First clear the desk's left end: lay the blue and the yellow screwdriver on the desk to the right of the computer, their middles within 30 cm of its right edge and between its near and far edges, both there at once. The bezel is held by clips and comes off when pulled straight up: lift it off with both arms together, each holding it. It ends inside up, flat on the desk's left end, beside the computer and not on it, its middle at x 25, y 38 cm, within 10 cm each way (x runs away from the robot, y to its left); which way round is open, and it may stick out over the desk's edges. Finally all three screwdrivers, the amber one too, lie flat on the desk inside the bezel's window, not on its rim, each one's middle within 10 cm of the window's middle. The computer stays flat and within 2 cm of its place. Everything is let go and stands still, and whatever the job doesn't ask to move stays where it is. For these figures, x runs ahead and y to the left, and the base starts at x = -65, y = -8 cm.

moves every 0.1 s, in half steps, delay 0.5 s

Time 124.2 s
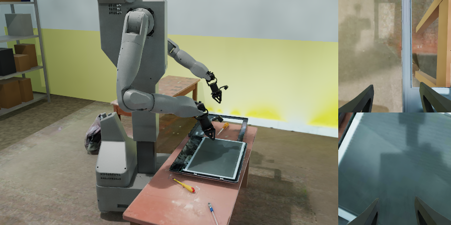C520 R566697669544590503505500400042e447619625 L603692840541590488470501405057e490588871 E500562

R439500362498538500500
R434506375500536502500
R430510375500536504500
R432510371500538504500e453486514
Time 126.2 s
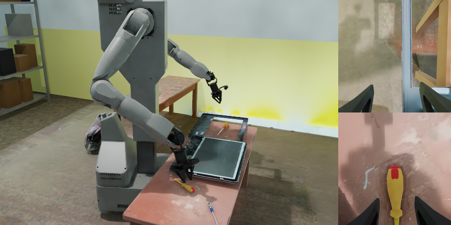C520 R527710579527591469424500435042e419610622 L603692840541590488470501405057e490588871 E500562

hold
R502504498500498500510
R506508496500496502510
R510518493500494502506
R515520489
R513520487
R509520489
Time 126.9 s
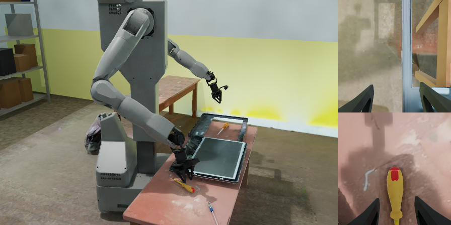C520 R527710578528591468425500434046e420610622 L603692840541590488470501405057e490588871 E500562

R508518493
R504516496
R502510500
R502506500
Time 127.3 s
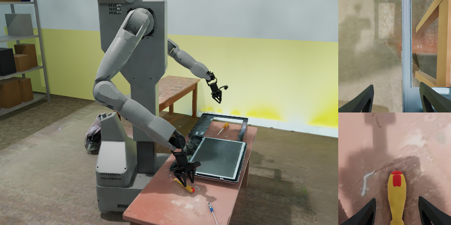C520 R529715577528591469426500432051e423611621 L603692840541590488470501405057e490588871 E500562

hold
hold
hold
hold
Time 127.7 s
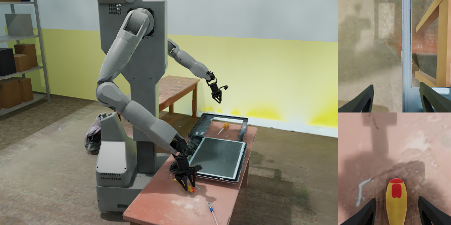C520 R530719576528591469426500432051e426612621 L603692840541590488470501405057e490588871 E500562

hold
hold
hold
hold
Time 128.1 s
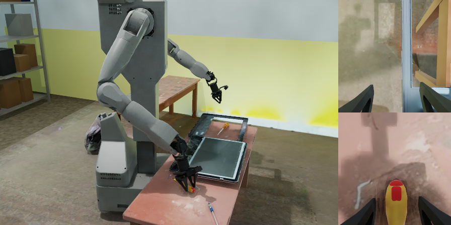C520 R530719575528591469426500432051e427612621 L603692840541590488470501405057e490588871 E500562

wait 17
R498496500500500500460
R500496500500498500460
R500496500500500500463
R500496500500500500478
R498498500500500500478
R498498500500500500478
hold
hold
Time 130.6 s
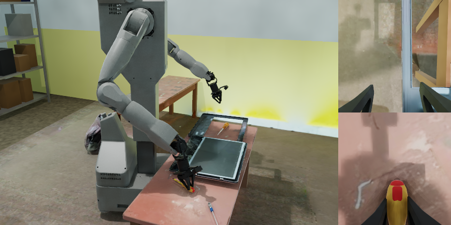C520 R530719576528591469427500432023e427612621 L603692840541590488470501405057e490588871 E500562

R500496500
R502496500
R500486500
R500474500
R500450502
R498432500
R501420510500496500490
R506418526500492500490
R515436559500482500490
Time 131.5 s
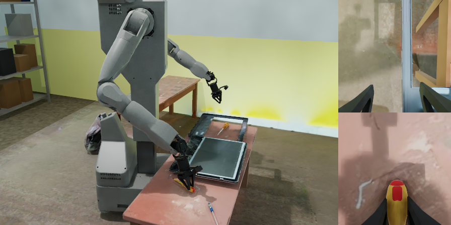C520 R531717576529591469427500432023e426612621 L603692840541590488470501405057e490588871 E500562

R521456585500476502490
R529478610500468502490e493500509
R538488625500464500490e501508512
R541496635502464500490
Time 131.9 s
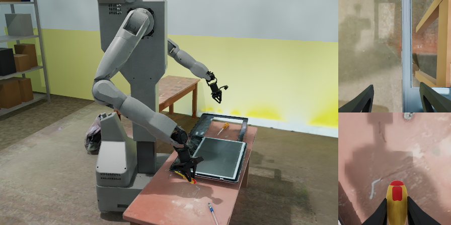C520 R532703578530590469428500431023e421608619 L603692840541590488470501405057e490588871 E500562

R541496639504464500490
R552486628502464498490
R552484624500464498490
R552486622498464498490
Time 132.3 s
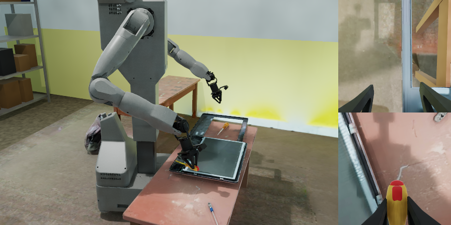C520 R536698596534590474443498418023e419607619 L603692840541590488470501405057e490588871 E500562

R550488629500462498490
R550488629500462498490
R554484624500464496490
R556484624500464496490
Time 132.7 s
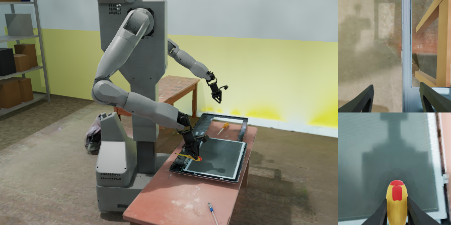C520 R543700625538591486465500406023e422610620 L603692840541590488470501405057e490588871 E500562

R556486626500464498490e579518504
R554488632502464498490e585520507
R558486630500464498490
R560484628498464498490
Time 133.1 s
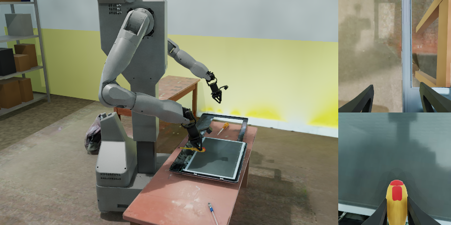C520 R550700651541591496491500400023e432613621 L603692840541590488470501405057e490588871 E500562

R561484634502464496490e600520524
R557486634502464498490e606512524
R557486634500462498490e613510529
R565488635498460496490e622510541
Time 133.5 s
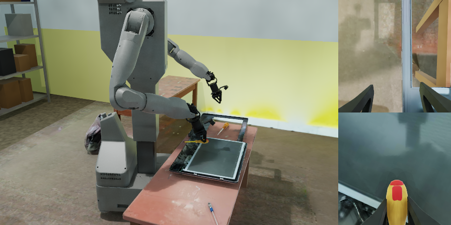C520 R557700678540591507517500401023e445618623 L603692840541590488470501405057e490588871 E500562

R568484649500458496490e632506550
R567484663500456496490e641502561
R565484669500454498490e648496571
R572482675500452496490e657488582
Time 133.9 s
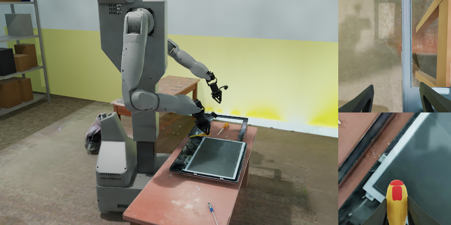C520 R564699702537591517539502408023e462622629 L603692840541590488470501405057e490588871 E500562

R574482679500450496490e664478594
R575482687500448496490e669468607
R577480695500446496490e672458623
R575488691498450496490e663452636
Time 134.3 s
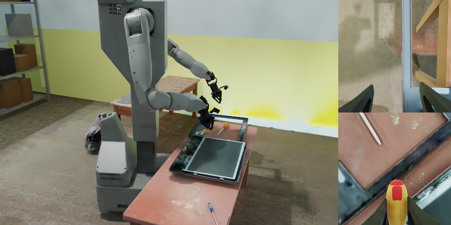C520 R571699725533591526559502419023e480623636 L603692840541590488470501405057e490588871 E500562

R577492689500452494490e650448649
R569506669500462494490e622452653
R562520650500472496490e592458653
R549538617498482496490e559470642
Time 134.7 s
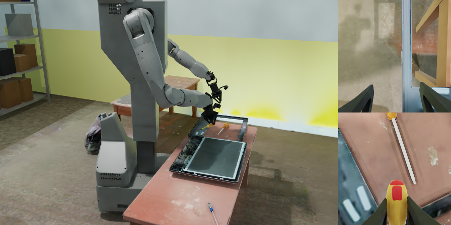C520 R578700748526591533576502435023e500621648 L603692840541590488470501405057e490588871 E500562

R537550591498490498490e534478630
R525550564e514486605
R509548543e502492582
R502532522
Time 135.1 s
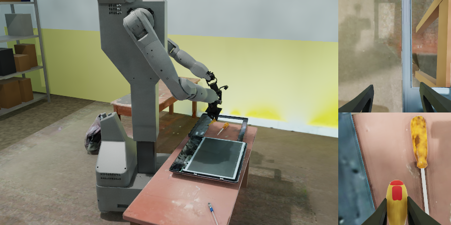C520 R586703771520590538587502450023e516616667 L603692840541590488470501405057e490588871 E500562

R501520508
R502516498
R500512496
R498506500
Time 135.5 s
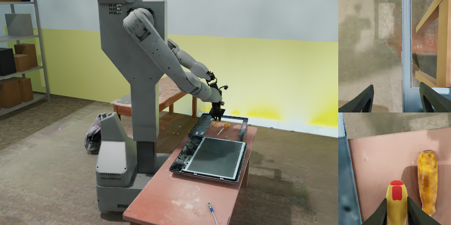C520 R592712784519591538589500454023e522613684 L603692840541590488470501405057e490588871 E500562

hold
R496498506
R496496506
R498496504
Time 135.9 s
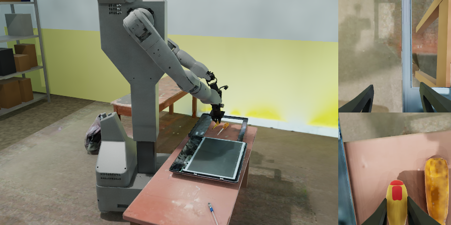C520 R593716784520591538589500454023e522613690 L603692840541590488470501405057e490588871 E500562

R498496502
R498496502
hold
hold
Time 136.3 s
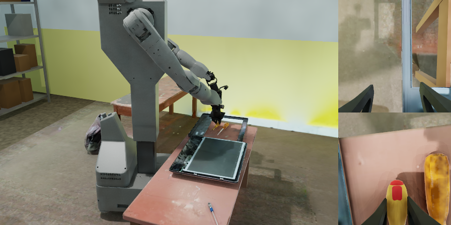C520 R593716784520591538589500454023e522613690 L603692840541590488470501405057e490588871 E500562

hold
R500498500500500500517
R500498500500500500517
R500496500500500500515
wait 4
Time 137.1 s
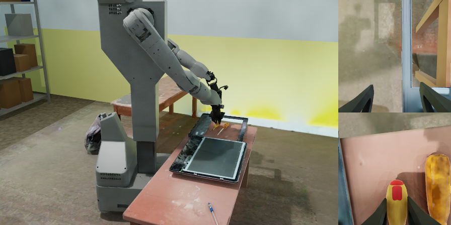C520 R592716784519591538589500454036e522613691 L603692840541590488470501405057e490588871 E500562

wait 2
R500488498
R500476494
R497452488
R502436476
R498430454500506500500
R497430438500512500500
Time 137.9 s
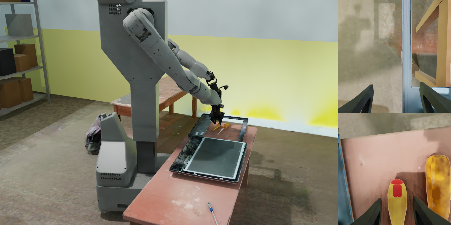C520 R592716784519590538589500455038e522613689 L603692840541590488470501405057e490588871 E500562

R493446410500520500500
R485468389500528500500
R468498366500536502500
R455516357498540506500e412526395
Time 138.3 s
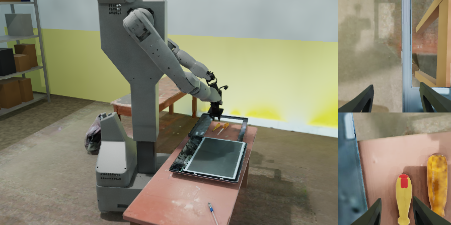C520 R589706782519591538589501454038e521614679 L603692840541590488470501405057e490588871 E500562

R452520351498540506500e410518401
R463510354498540504500
R473500356500542502500
R463508360500542504500
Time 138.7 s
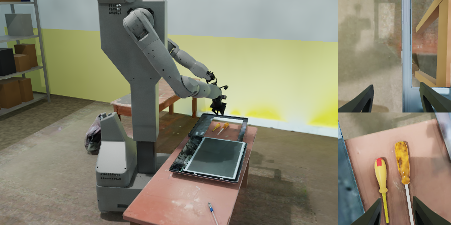C520 R592694764529589535579498438038e514617661 L603692840541590488470501405057e490588871 E500562

R461510365500540502500e420492426
R457510365500540502500e426486427
R461508361500540504500
R473502354498544500500
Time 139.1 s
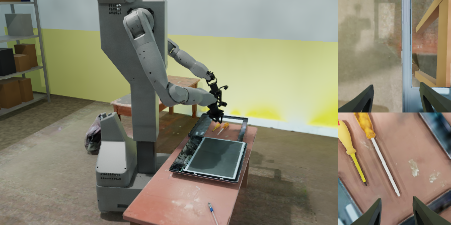C520 R586696734536590524557499418038e496621643 L603692840541590488470501405057e490588871 E500562

R467506360500542502500
R462508367502540504500
R461506365500540502500
R467502358498542502500
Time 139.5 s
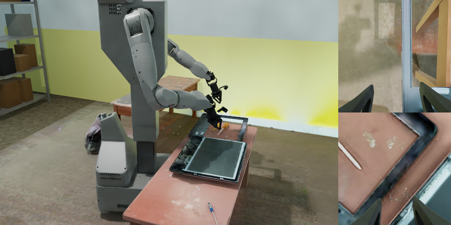C520 R582696708541590513531500405038e481620631 L603692840541590488470501405057e490588871 E500562

R465504362500542502500
R467504364500542502500
R465504364498540502500e437488487
R467504364498540502500e440492497
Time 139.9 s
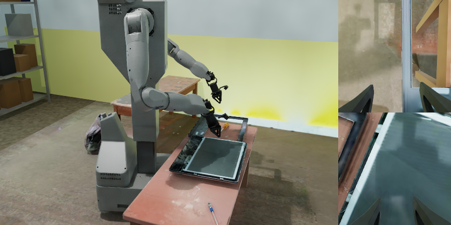C520 R578697680544590501501501400038e468618622 L603692840541590488470501405057e490588871 E500562

R461508365500542502500
R458512375502542504500
R462508369500542504500
R471500360498544502500e470494502
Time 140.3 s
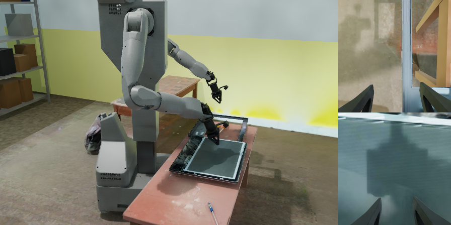C520 R574696652542590488472501404038e458614616 L603692840541590488470501405057e490588871 E500562

R471500360500542500500e475500508
R470504368500542500500
R466512378502542502500
R472506372502544502500
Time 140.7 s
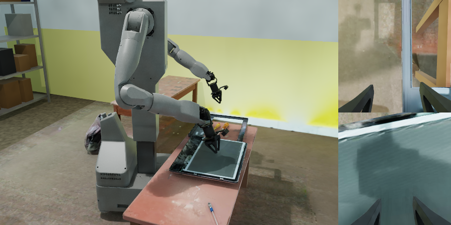C520 R567698627536591478445501416038e449613614 L603692840541590488470501405057e490588871 E500562

R470504366500544502500
R474500366500542502500
R476500369502542500500
R482498369500542500500e539506507
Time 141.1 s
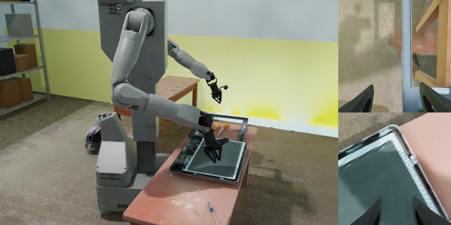C520 R564697598529590467423501436038e446612614 L603692840541590488470501405057e490588871 E500562

R485502379500538500500e547506506
R486516395502532500500
R489532415502520498500
R490542425502514498500
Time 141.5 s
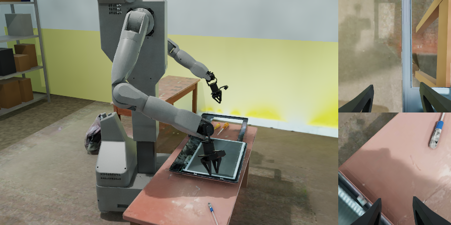C520 R556699571516591461408499461038e449612613 L603692840541590488470501405057e490588871 E500562

R494542442500508500500
R497540458
R502528476
R503518484
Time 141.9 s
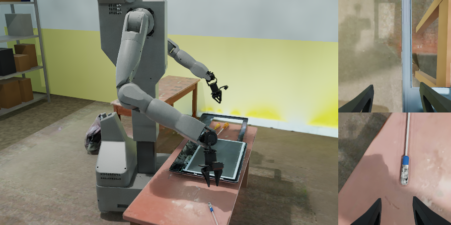C520 R553702548507590458402500482038e458612614 L603692840541590488470501405057e490588871 E500562

R503506492
R504498500
hold
hold
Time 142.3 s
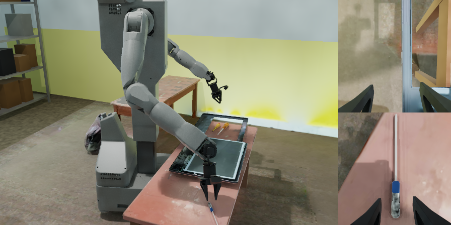C520 R551710538506590457401499486038e465612613 L603692840541590488470501405057e490588871 E500562

hold
R502498502
hold
hold
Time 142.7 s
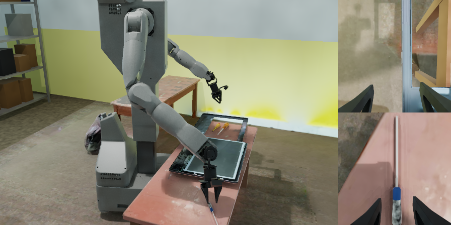C520 R552711537506590458401500486038e469612614 L603692840541590488470501405057e490588871 E500562

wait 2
R500504504
R501514508
R501522510500502500500
R501524508502502500505
R502518504
R502512500
R502510498
R502510498
R502510500
R502508500
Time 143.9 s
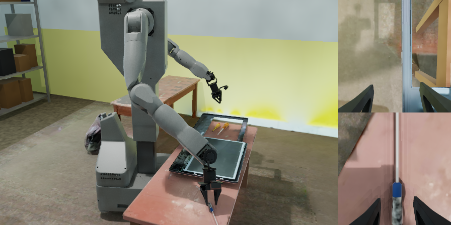C520 R551717540506591459401500486042e471613616 L603692840541590488470501405057e490588871 E500562

R500506500
R500504498
R502504498
R502502498
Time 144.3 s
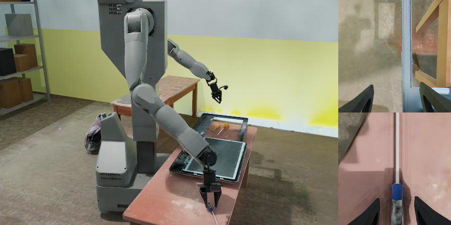C520 R551719540505591459401500486042e473614617 L603692840541590488470501405057e490588871 E500562

hold
hold
R502498498
hold
